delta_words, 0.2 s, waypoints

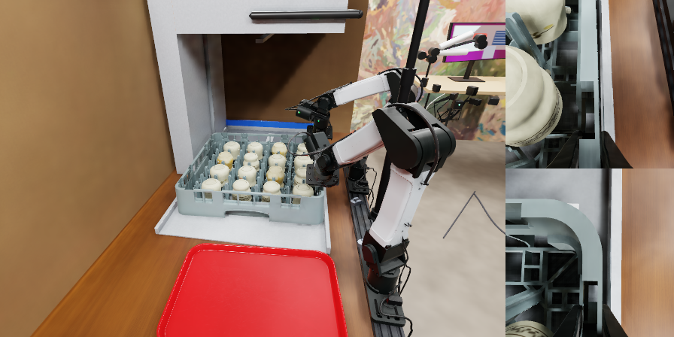R 272 522 1122, 9 87 49, 99 -1 -16, 13. L 226 523 831, 15 69 71, 98 -4 -17, 13. Camera 624, -1 49 87, 100 2 0

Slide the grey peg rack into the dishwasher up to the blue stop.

R right 11 down 4 away 29 tipaway 1 cw 1 close 13 L right 3 down 5 away 31 tipnear 1 tipleft 2 close 13
